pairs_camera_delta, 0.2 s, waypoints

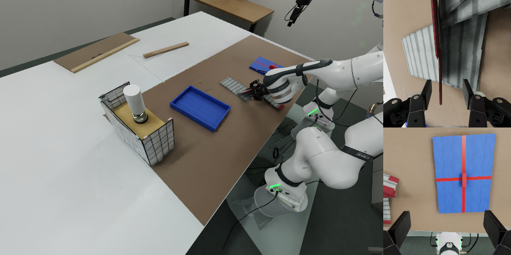R 667 -692 1026, -7 62 78, 63 -58 52, 88. L 392 -239 1042, -46 -2 89, 36 91 21, 49. Camera 717, 11 -58 -81

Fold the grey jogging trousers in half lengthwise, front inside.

L: position x=-2 y=-12 z=+2 rotation rx=+0.9 ry=-0.5 rz=+0.5 grip=-3
